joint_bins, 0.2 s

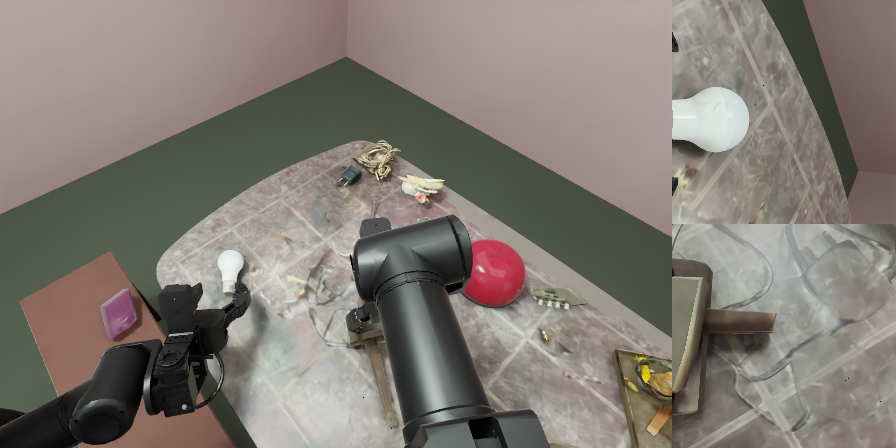R joints -90 -7 94 -59 -75 73 19, 532 11 62, 4 16 -99, 86 -51 -4, 69. L joints 25 6 -19 -137 24 24 80, 346 284 62, 53 68 -50, 79 -62 -1, 76. Camera 268 -158 758, 42 46 -78, 74 -67 0

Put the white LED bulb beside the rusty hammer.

126 128 128 127 127 129 130 68 128 128 128 128 128 128 128 179
